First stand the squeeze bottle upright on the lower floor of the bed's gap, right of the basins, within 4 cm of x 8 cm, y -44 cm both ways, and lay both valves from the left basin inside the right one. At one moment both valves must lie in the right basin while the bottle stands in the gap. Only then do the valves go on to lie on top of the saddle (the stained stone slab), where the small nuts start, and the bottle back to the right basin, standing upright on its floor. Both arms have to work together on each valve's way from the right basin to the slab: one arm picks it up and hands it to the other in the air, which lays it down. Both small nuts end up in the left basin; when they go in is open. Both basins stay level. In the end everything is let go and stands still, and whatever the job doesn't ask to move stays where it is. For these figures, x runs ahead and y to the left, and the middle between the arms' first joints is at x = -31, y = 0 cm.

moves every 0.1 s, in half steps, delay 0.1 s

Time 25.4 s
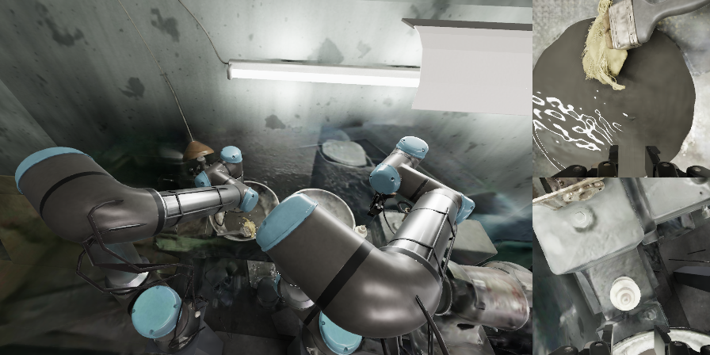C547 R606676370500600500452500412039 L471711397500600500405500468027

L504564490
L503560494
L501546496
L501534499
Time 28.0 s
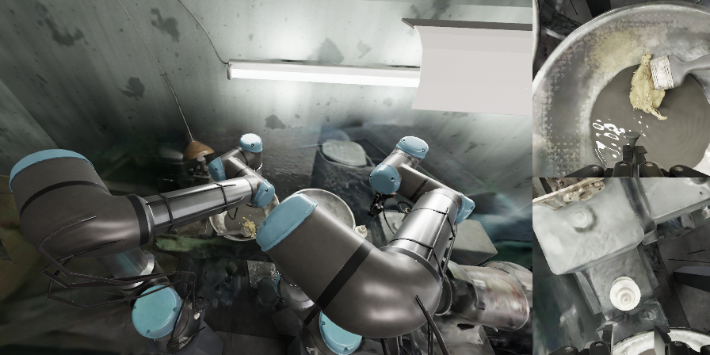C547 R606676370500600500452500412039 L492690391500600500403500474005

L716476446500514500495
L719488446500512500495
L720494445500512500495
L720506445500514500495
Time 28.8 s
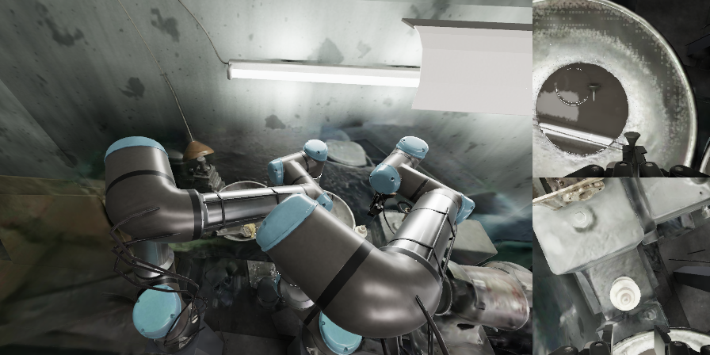C547 R606676370500600500452500412039 L544689378499600500401499485005

L637636466501506499495
L600634475
L573626483
L551610488
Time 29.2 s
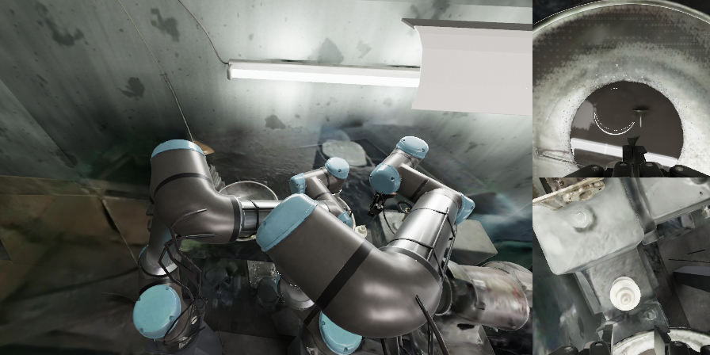C547 R606676370500600500452500412039 L561703374500600500401500488005

L534598491
L520586494
L511576497
L507554499500500500517
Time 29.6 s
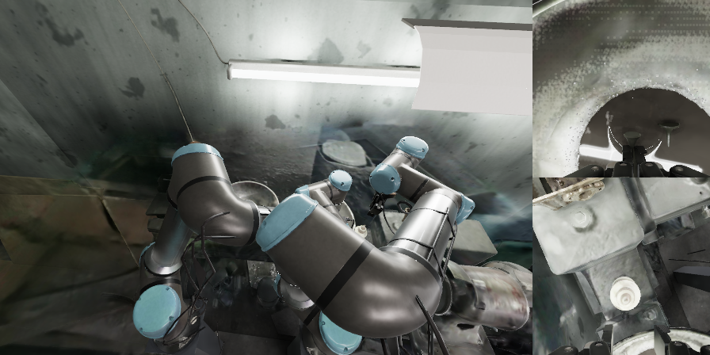C547 R606676370500600500452500412039 L566715373500600501401500489005

L503534500500500500517
L501520499500500500517
L500510500500500500517
L500504500
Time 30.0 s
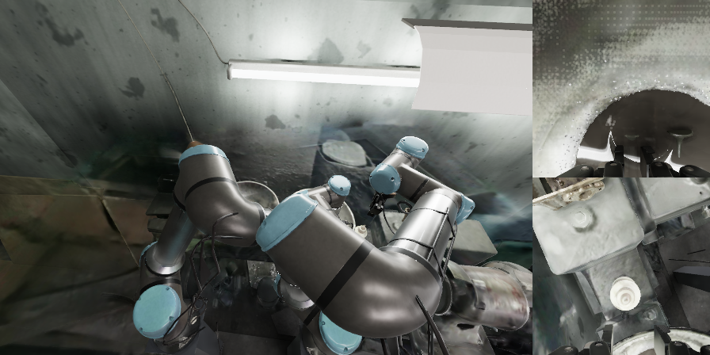C547 R606676370500600500452500412039 L567720373500600501401500489020

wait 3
L500474500
L499450501
L490396501499502496500
L484350502500504489500
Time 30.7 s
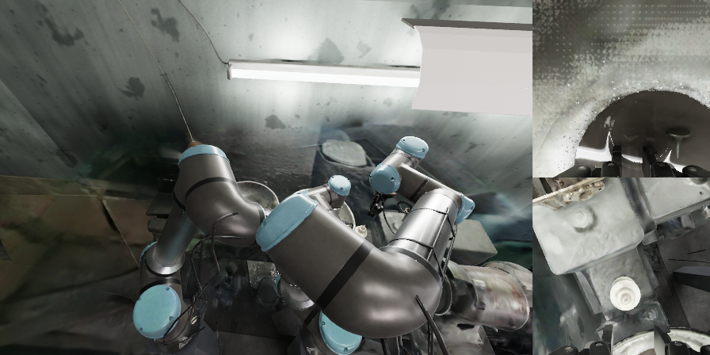C547 R606676370500600500452500412039 L567718373500600501401500489022

L473314504500504483500
L465290504500504480500
L436288510500506477500
L411292516501506476500
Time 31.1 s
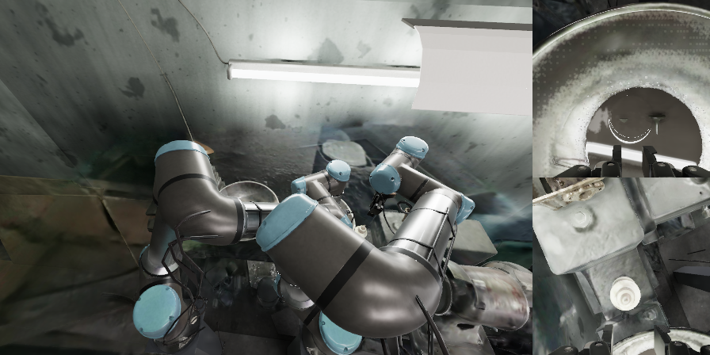C547 R606676370500600500452500412039 L564699373505600500401505490022

R473502502500514500500 L374318525501510462500
R449506503500528500500 L342348532501512448500
R402512505500554500494 L316384538501514439500
R363518505500574500494 L299412544501514434500
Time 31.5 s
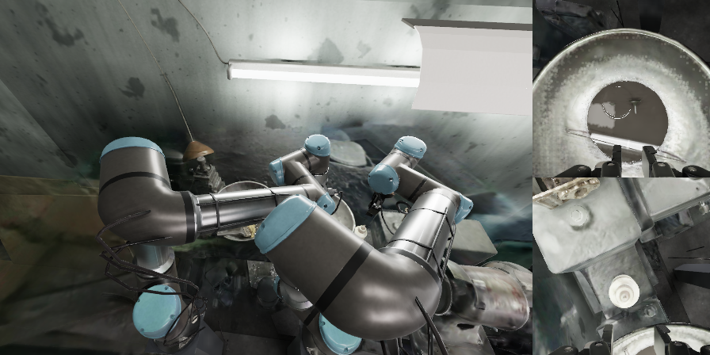C547 R603676370500600500446500416039 L548675376523597500403523495022

R332524505500594500489 L288432547502514435500
R312530506500608500489 L283444547502514435500
R315548506500612500489 L291452544502514441505
R320566506500612500492 L301458542502512443505
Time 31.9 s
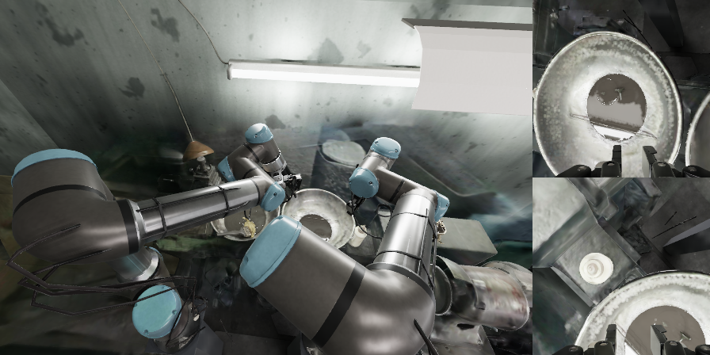C547 R586679371500600500421500439032 L526668382545589498411545499022

R340598505500592500495 L332464534504510453505
R357626502500572500500 L360470528503508460505
R388640502500552500500 L405478519503506472500
R412646501500538500500 L441486512503504483500
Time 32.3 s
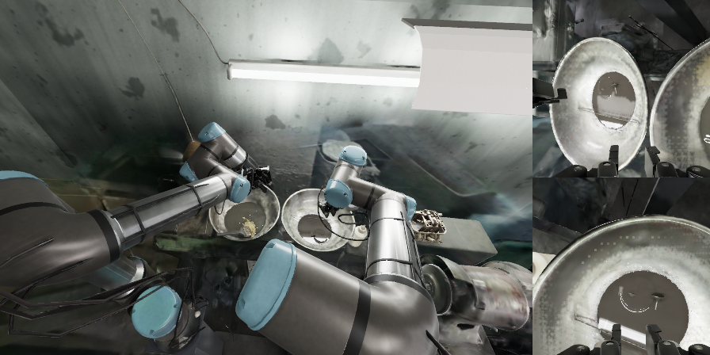C547 R566689372500600500403500474025 L505664386562578496422562504027

R439626499500526500500 L468490507501502490500
R458604497500520500500 L483494503
R472572497500512500500 L492496500
R483544497500508500500 L496496499
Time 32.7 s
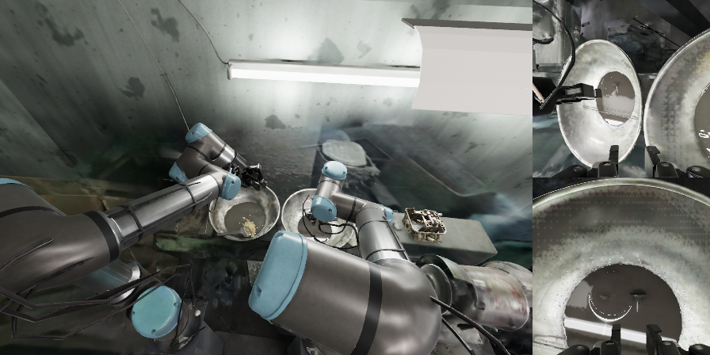C547 R558704372500600500401500487026 L500663387566575495425566505027

R491526497
R496514499
R497508497
R499504499
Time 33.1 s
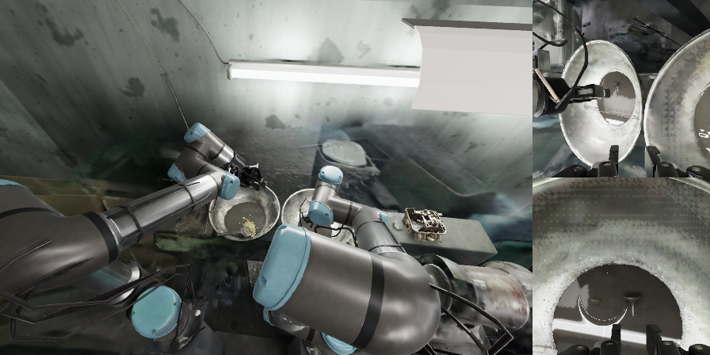C547 R556708372500600500401500489026 L499662387567574495426567505027

hold
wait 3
R500516494500496500500
R500534489500492500500
R501554487500492500500
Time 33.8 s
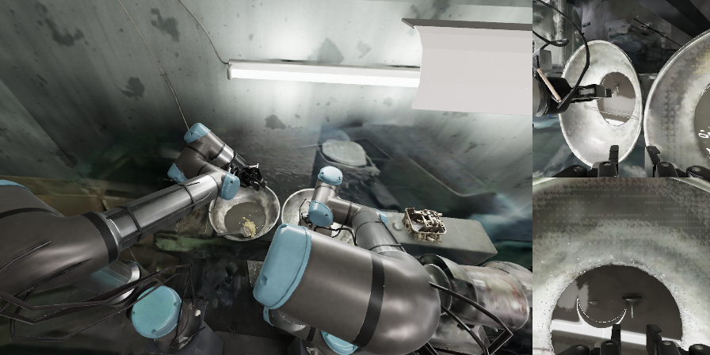C547 R556709372500600500401500490026 L499662387567574495426567505027

R501568487500492500500
R503564491
R501558496
R501544499
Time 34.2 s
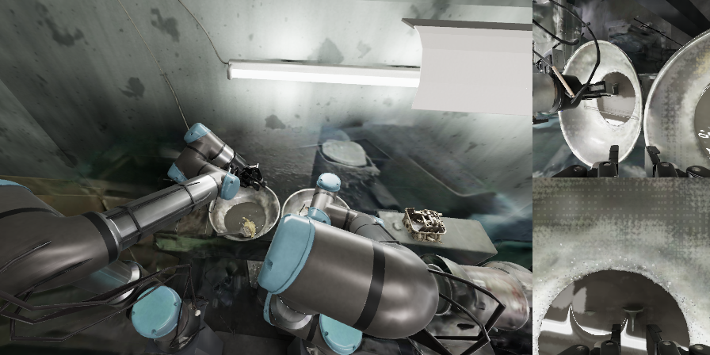C547 R556716370500600500401500487026 L499663387567574495426567505027

R501534499
R501522499
R501512499
R503506500
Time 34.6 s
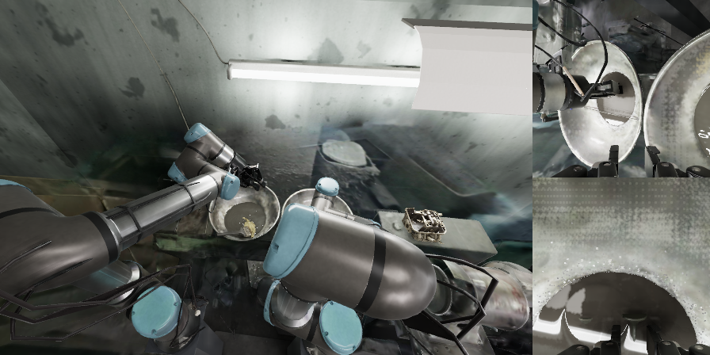C547 R556721370500600500401500486026 L499663387567574495426567505027

hold
R501500501500500500474
R501500501500500500474
R501500501500500500474
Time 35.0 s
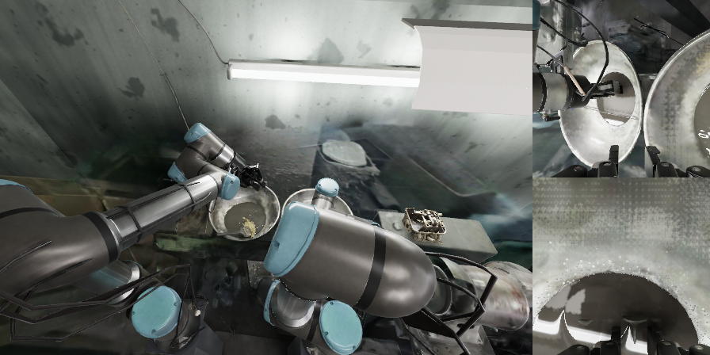C547 R556721370500600500401500486026 L499663387567574495426567505027

hold
R501500501500500500483
R501498501500500500494
R500498500500500500494
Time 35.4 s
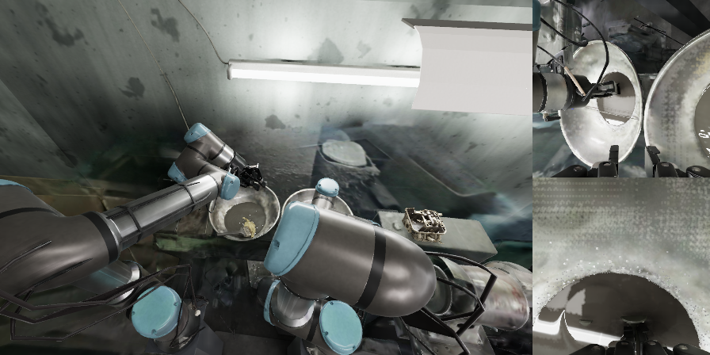C547 R556721370500600500401500486006 L499662387567574495426567505027

R500476500500500500494
R497456500
R490410501500502511494
R482370502500504523494
R467336502503508537494
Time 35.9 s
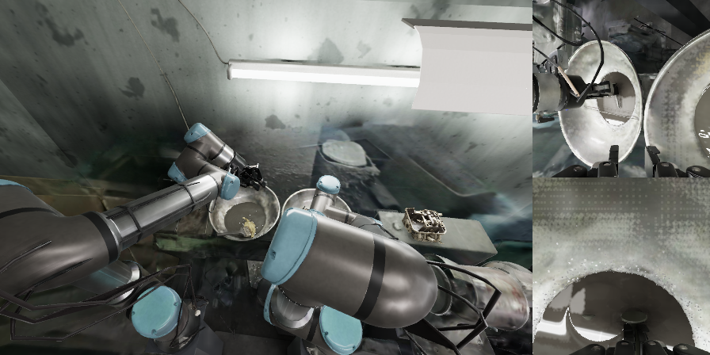C547 R556716370499600500401499486006 L499662387567574495426567505027

R459312502503510548494
R432310506505512558494
R408312511505514566494
R379340518505518583494
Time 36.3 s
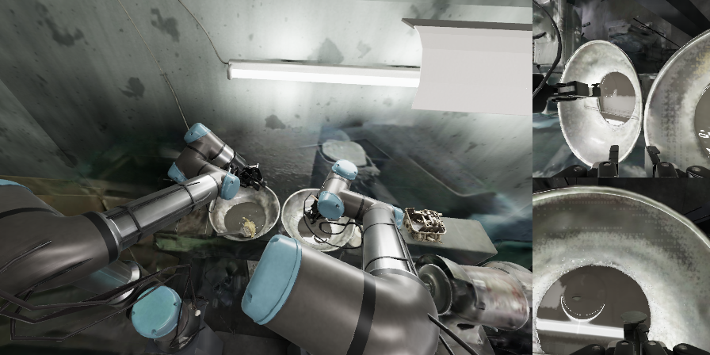C547 R551696371480598501402481490006 L499662387567574495426567505027

R359366524506522599494
R335400531508526612494
R319422538507528619494
R324442542506528613494
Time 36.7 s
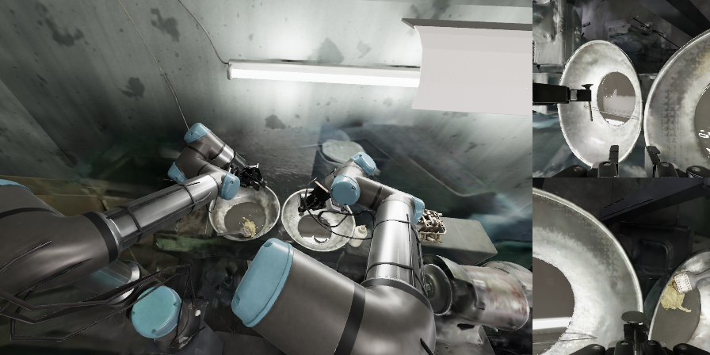C547 R534680373445583506416445496006 L499662387567574495426567505027

R332458539505526606494
R362470535505522586494
R388478528505518569494
R424488518502512547494
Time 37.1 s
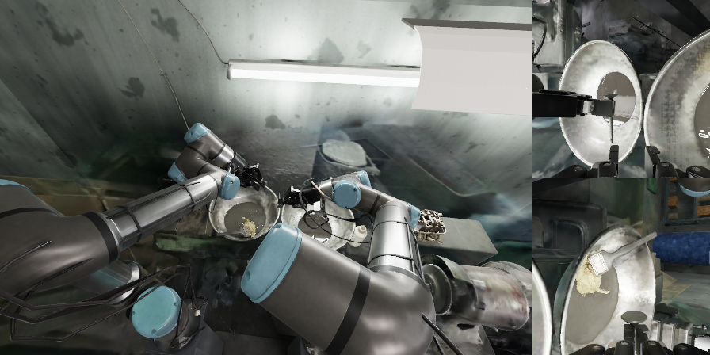C547 R514674378416552515448415501006 L499662387567574495426567505027

R452494509502506530494
R473498504500504517494
R486500500500502508494
R492500500
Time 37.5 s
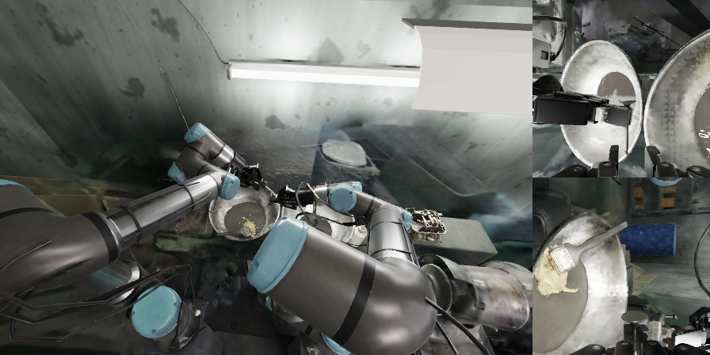C547 R507673380409538519462408502006 L499662387567574495426567505027

R494500497
R496500499
hold
hold
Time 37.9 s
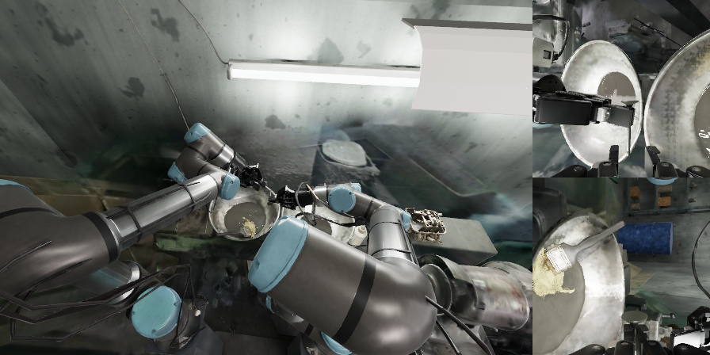C547 R506673380409536519463407502006 L499662387567574495426567505027

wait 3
L513514501
L527528501503502500500
L541544501
L551556500
L551558497
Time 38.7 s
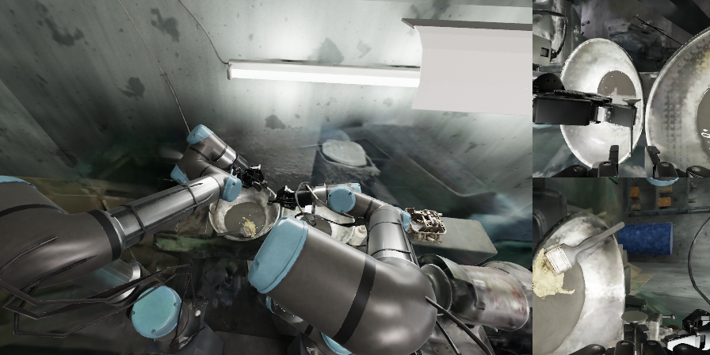C547 R506673380409537519463407503006 L502665387567574496426567506027

L548556497
L540546497
L531536497
L520524497
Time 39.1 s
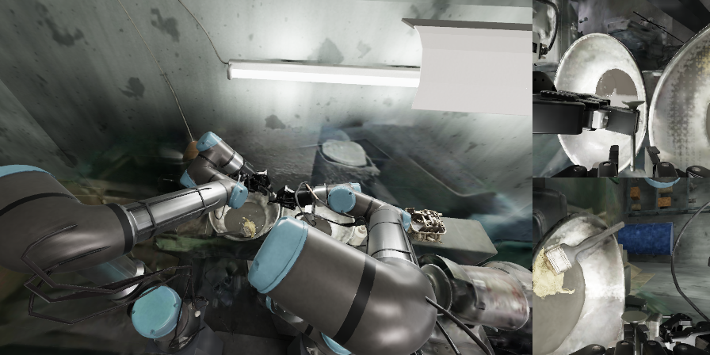C547 R506673380409537519463407502006 L508672387567574496426567507027

L513516498
L507510499500502500473
L503506500500502500473
L501504499500502500473
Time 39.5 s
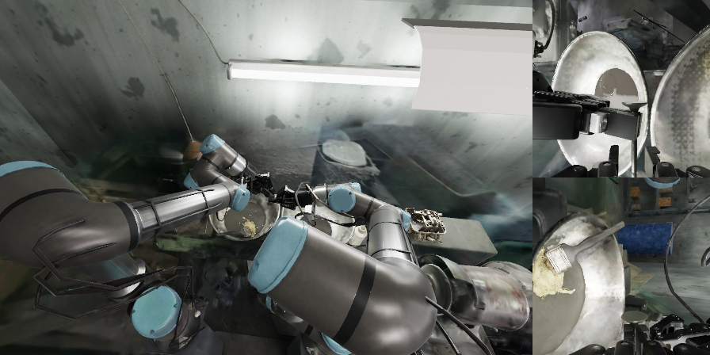C547 R506673380409537519463407502006 L509673387567574496426567507026

hold
L501502499500500500490
L501502499500500500495
L501500499500500500495
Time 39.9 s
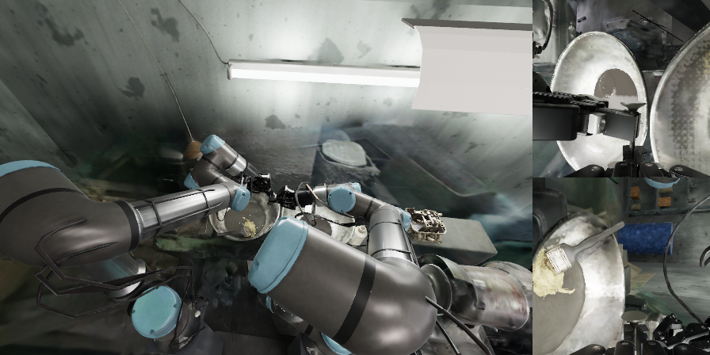C547 R507673380409537519463407502006 L510673387567574496426567507005

R500500500500500500518 L501500499500500500495
R499500499500500500518
R499500499500500500518
R499500499500500500518
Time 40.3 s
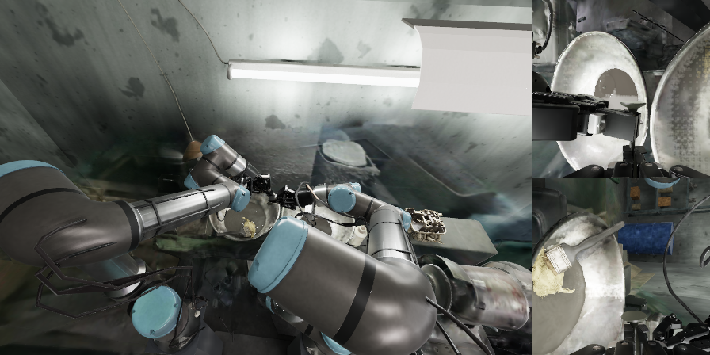C547 R507673380409537519463407503008 L510673387567574496426567507005

R523492494499498496513 L467502499499500507496
R544484490499498493500 L435504498500498514495
R593476482497498486500 L383506497502498524496
R636470476497498480500 L340506497502498533496
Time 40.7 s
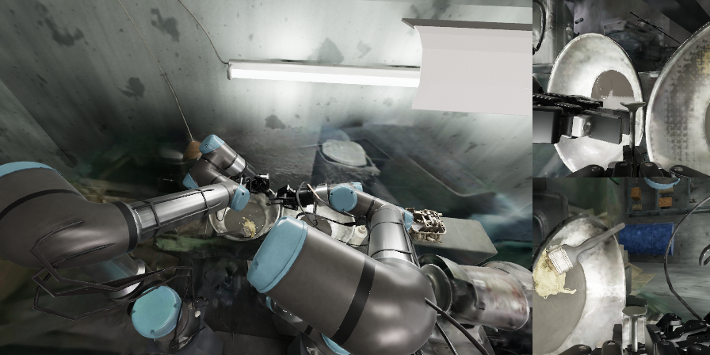C547 R509672379409538519462408503023 L507674387565576495424565507005

R664484476495492451500 L308508496502498538496
R678500476494486424500 L286510494503498542496
R691526480492480397500 L278508495503500545496
R702546486491476381500 L272508495503500545496
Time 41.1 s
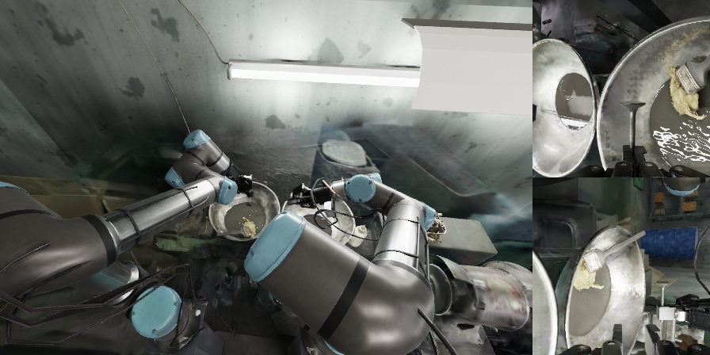C547 R526670377417553515446416503023 L486675387553585497415553507005

R698570490491476373500 L269506492502500547496
R691586494492476371500 L268506493502498547496
R665618497494478387500 L269512492503498551496
R644644499495482400500 L269516492503498554496
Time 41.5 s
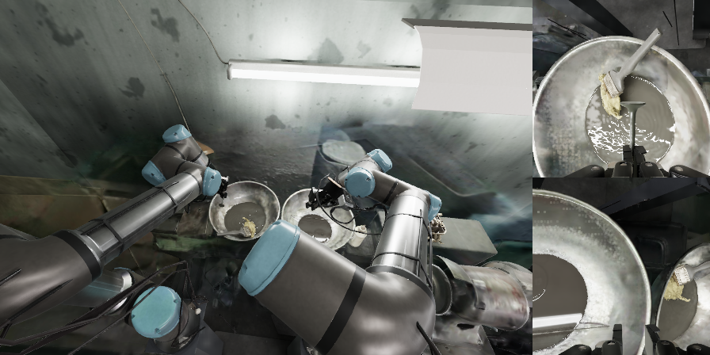C547 R549679374452588505412452497023 L459676386536593498407536507005

R609658501495486419500 L279544493503498551496
R579662499497488435500 L289568494503500548496
R552640498497492452500 L330604496503500540496
R534616497497494463500 L367636495500500534496
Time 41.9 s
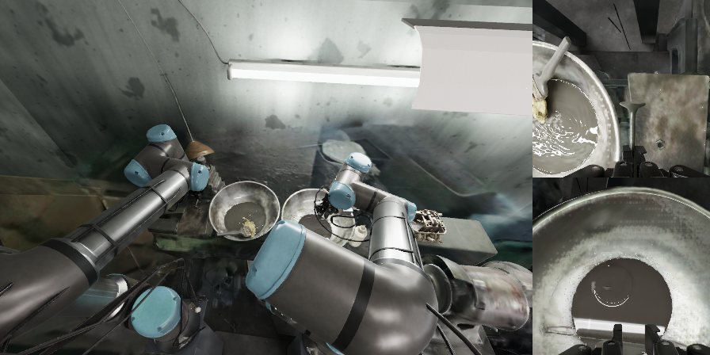C547 R563696375487599501401487491023 L432681386515599499401515507005

R520580497498496476500 L409640498502500527496
R510550499498498484500 L441634498502500521496
R504528499500498492500 L462616499500500514495
R501514499 L476602499500500508495
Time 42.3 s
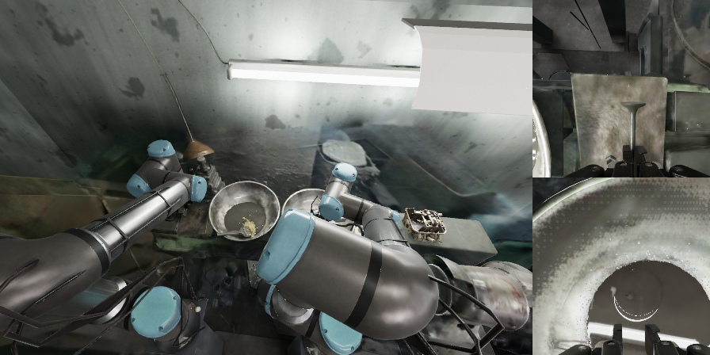C547 R567707374499600500401499489023 L420697385503600500400503507005

R501508499 L486586500
R500504500 L492576500
L494554500500498503517
L496534499501498501517
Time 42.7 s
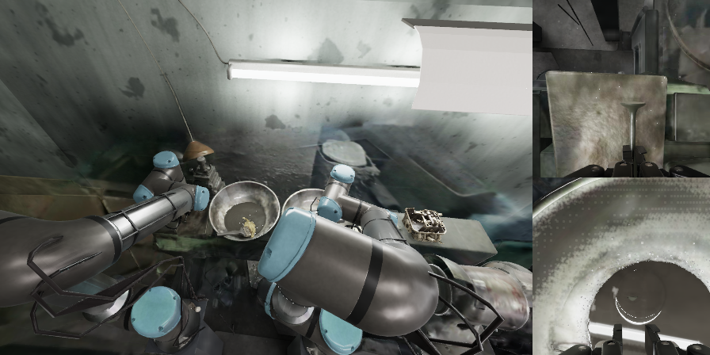C547 R567709374500600500401500489023 L418708385501600500400501507005

L497518500501498501517
L497508500500500500517
L499504499
hold
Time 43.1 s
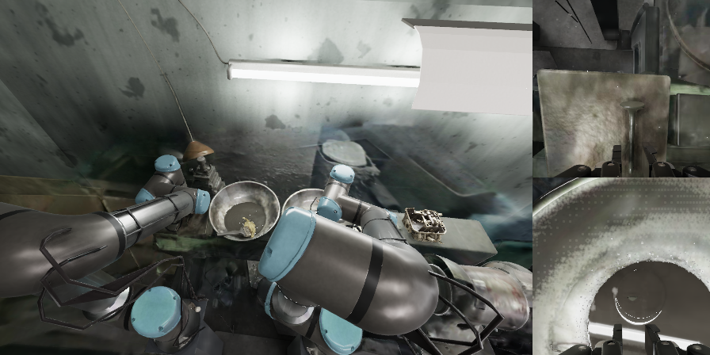C547 R567709374500600500401500489023 L417711385500600500400500507022

hold
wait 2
L501476501
L501452501
L510430510504518499500
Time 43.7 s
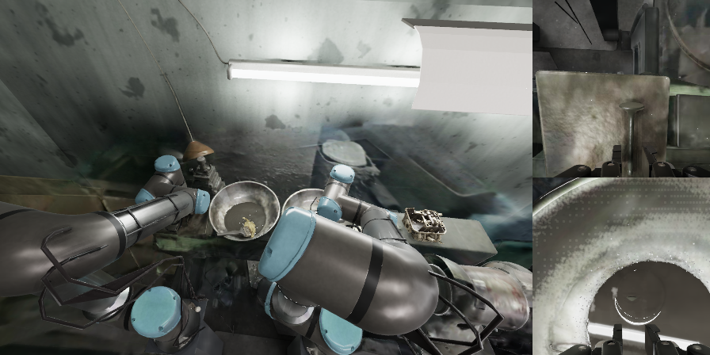C547 R567709374500600500401500489023 L417711385500600500400500507022

L520414520506538497500
L528422525511570494500
L534434531514596491500
L540450534517614489506
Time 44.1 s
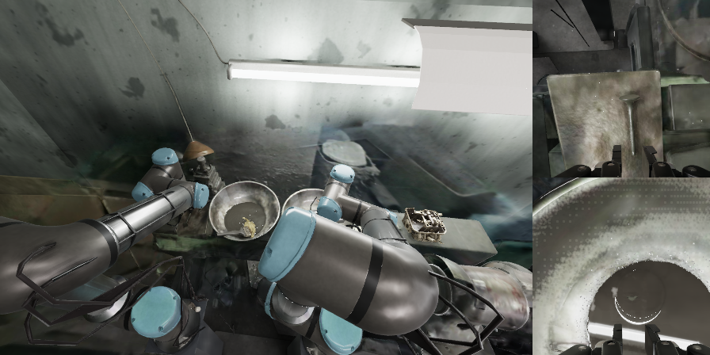C547 R567709374500600500401500489023 L419703387502600501402501521022

L544460538520626489506
L544468538520622489508
L541474538520616489508
L536480532515596490500
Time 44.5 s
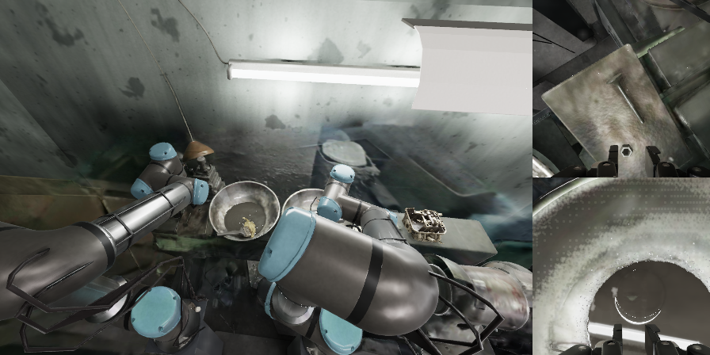C547 R567709374500600500401500489023 L424697391509599506424503565028

L530484527513578493500
L521488518508554494500
L513492513506532497500
L507494507503518497500
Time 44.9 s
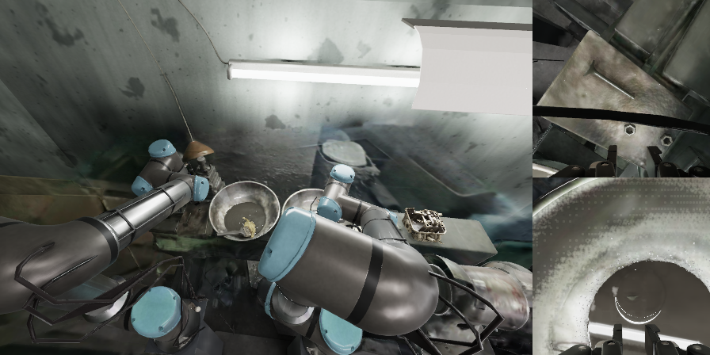C547 R567709374500600500401500489023 L427696394514599507451501587030

L504496504501508499500
L501496504
L503498503
L501498501
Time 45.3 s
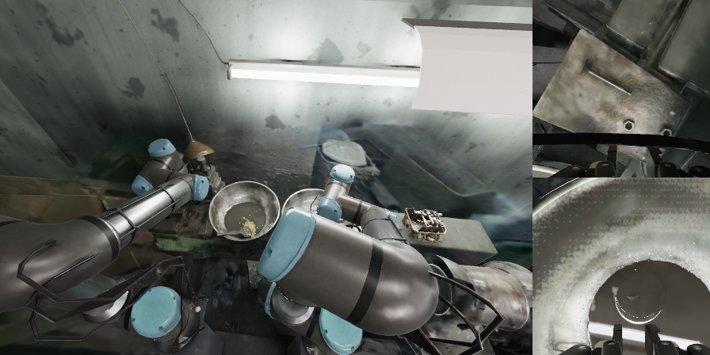C547 R567709374500600500401500489023 L428695394516598508456500590030

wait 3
R501518493 L499524499496506513500
R501536487 L496550496490510524500
R500556486 L494574494487512530500
R501570487 L496592493486514531500
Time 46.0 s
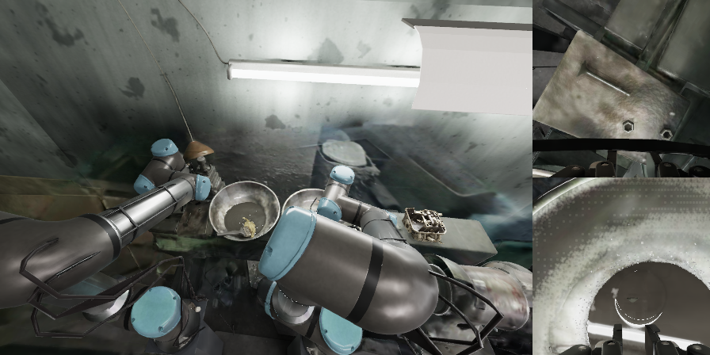C547 R567710374500600500401500489023 L428697395512599506457500590030

R501566490 L496592493487510524500
R500560494 L497586494493508516500
R500546497 L497566497496504510500
R500534497 L497550497
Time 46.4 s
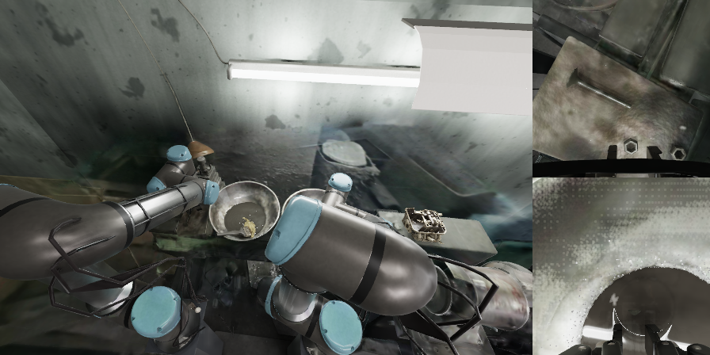C547 R567718373500600500401500489023 L428708394502600501462500592030

R499522499 L499532499
R500514500 L499520499
R500508500 L499512499
R500504500 L499506499
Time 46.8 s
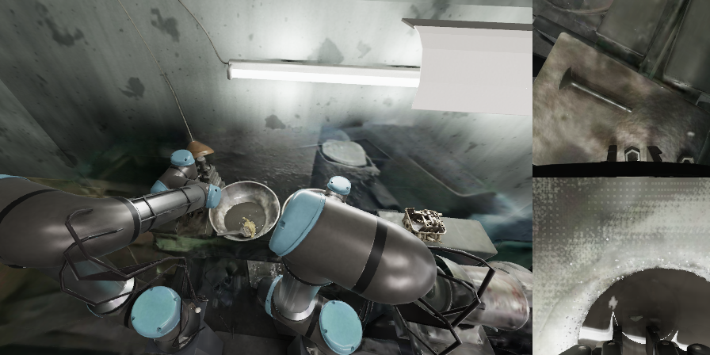C547 R567721372500600500401500489023 L428712394500600500462500593030

R500502500499498501476 L499504499500500500471
R500502500499498501476 L499502499500500500470
R500500500499498501476 L499500499500500500470
L499500499500500500471
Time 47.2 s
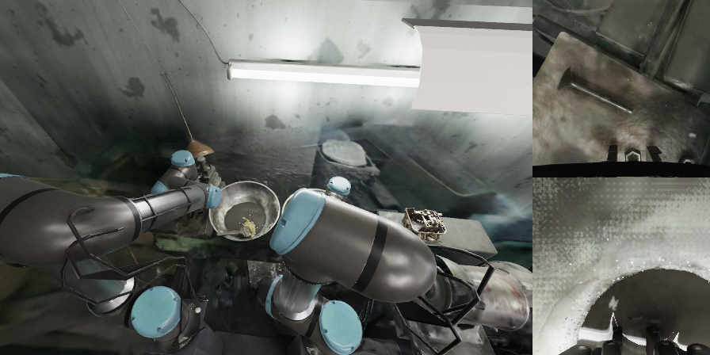C547 R567722372500600500401500489019 L428713394500600500462500593022

R500498500500500500485 L500500500500500500486
R500500500500500500493 L500500500500500500486
R500500500500500500493 L500500500500500500486
R500500500501500499493
L500474500
L500448500
R500476500 L506396500
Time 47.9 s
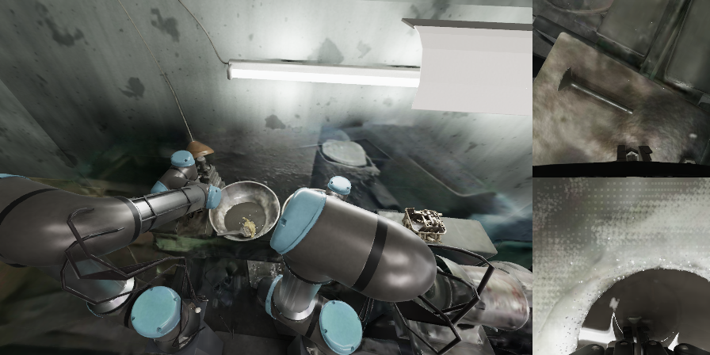C547 R567721372500600500401500488007 L427712394500600500462500593014

R497450500 L511352503
R489400500502504513493 L555344507500482500490
R479358502502506527493 L598346509500464500490
R463322503505510541493 L647388513500442500490
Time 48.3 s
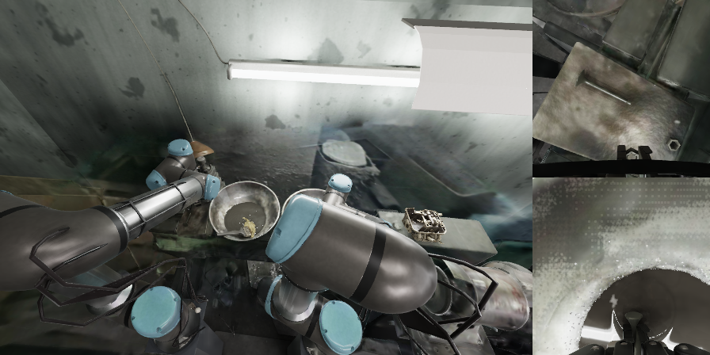C547 R567716372499600500401499488007 L430698394500600500460500592014

R452298503505512552493 L684430516500428500490
R419300508506514565493 L698490516500422500490
R390308509508518575493 L702538514501422499490
R350342515509520590493 L670592510500434500490
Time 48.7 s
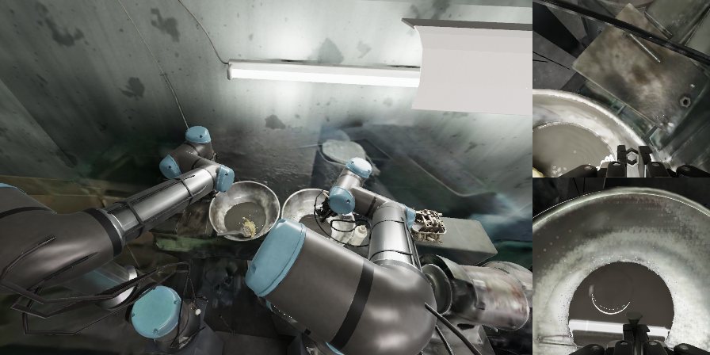C547 R561694373479598502403479493007 L449689396500600500437500578014

R321372520512524605493 L640630506501448499490
R298406525512526610493 L598640501500462500490
R285430530512528613493 L569638498500472500490
R292450531512526605493 L545620497500482500490
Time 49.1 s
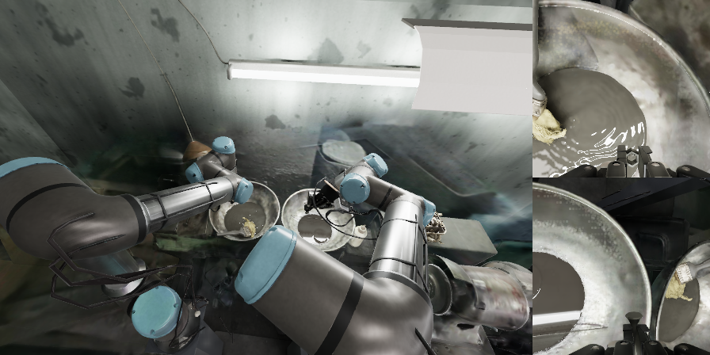C547 R540679375442581509419442499007 L466701397500600500421500561014

R304462528511524598493 L528606497500488500490
R336472524508520581493 L517590497500494500490
R364480518506516565493 L510578499
R410486512503512545493 L507554499500498500514
